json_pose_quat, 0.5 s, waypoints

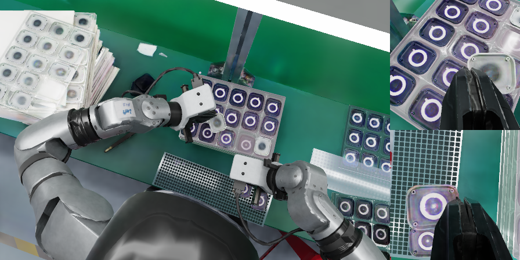R 187 -65 53, -10 41 -91, 98 18 -3, 2. L 277 60 93, 48 -61 -63, -77 -64 2, 1. Camera 102 20 720, 20 9 -98, 43 -90 0
{"right": {"position": [0.187, -0.065, 0.053], "rotation": [0.176, -0.625, -0.749, -0.128], "gripper": 0.002}, "left": {"position": [0.277, 0.060, 0.093], "rotation": [0.193, 0.819, -0.380, 0.384], "gripper": 0.001}}

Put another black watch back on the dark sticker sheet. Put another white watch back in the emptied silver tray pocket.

{"right": {"position": [0.184, -0.068, 0.052], "rotation": [0.169, -0.623, -0.751, -0.135], "gripper": 0.000}, "left": {"position": [0.279, 0.027, 0.088], "rotation": [0.198, 0.805, -0.422, 0.366], "gripper": 0.000}}
